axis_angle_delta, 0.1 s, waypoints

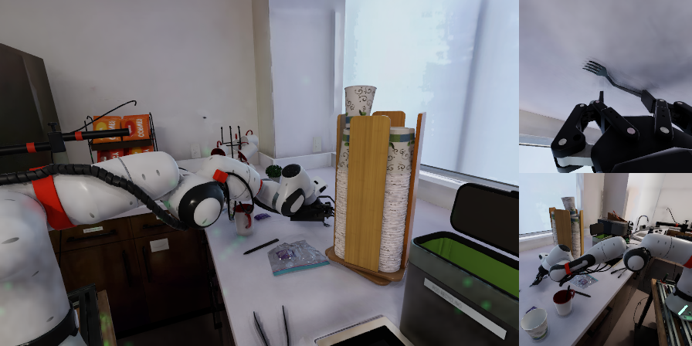R 922 143 16, 62 16 -77, -44 89 -16, 68. Camera 130 -562 511, 55 79 -27, 81 -58 -5

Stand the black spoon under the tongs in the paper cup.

position: 0.0 0.0 0.0; rotation: -0.29 0.94 0.16 0.2; gripper: 6.8
